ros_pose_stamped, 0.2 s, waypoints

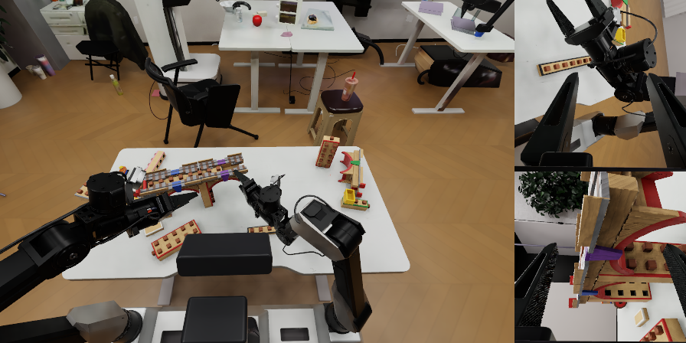R 386 -19 168, 82 57 -9, 1 -16 -99, 84. L 225 98 312, 58 -72 -38, -18 -57 80, 54. Camera -86 -54 804, 62 -4 -78, -4 -100 1
right_pose: {position: {x: 0.3856, y: -0.0190, z: 0.1680}, orientation: {x: -0.676, y: 0.296, z: -0.352, w: 0.576}}
right_gripper: {position: 0.0844}
left_pose: {position: {x: 0.2252, y: 0.0983, z: 0.3122}, orientation: {x: 0.828, y: 0.065, z: 0.315, w: 0.459}}
left_gripper: {position: 0.0539}

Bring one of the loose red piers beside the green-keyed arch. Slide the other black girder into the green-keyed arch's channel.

right_pose: {position: {x: 0.4035, y: -0.0698, z: 0.1680}, orientation: {x: -0.726, y: 0.280, z: -0.370, w: 0.508}}
right_gripper: {position: 0.0847}
left_pose: {position: {x: 0.2252, y: 0.0983, z: 0.2822}, orientation: {x: 0.850, y: 0.151, z: 0.236, w: 0.447}}
left_gripper: {position: 0.0529}
